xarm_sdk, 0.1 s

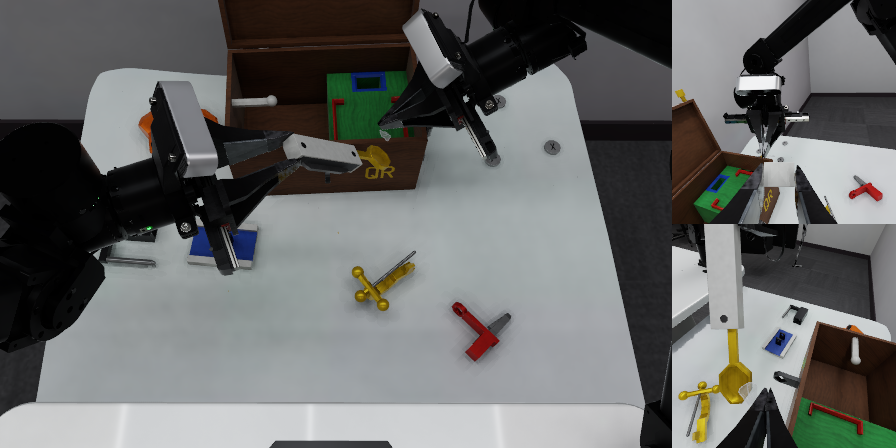R 356 -70 190, -26 88 -40, 94 32 9, 0. L 275 34 266, 33 -95 -1, -94 -32 -11, 22. Camera 5 2 691, 43 -2 -90, -5 -100 0
right.set_servo_cartesian([356.4, -69.6, 189.6, 166.8, -66.0, 121.1])
right.set_gripper_position(0)
left.set_servo_cartesian([275.0, 33.7, 266.2, -95.4, -83.8, -155.6])
left.set_gripper_position(211)

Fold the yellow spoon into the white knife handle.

right.set_servo_cartesian([339.5, -57.1, 172.2, 168.1, -65.0, 121.1])
left.set_servo_cartesian([275.0, 33.8, 265.9, -95.0, -83.7, -155.9])
left.set_gripper_position(101)
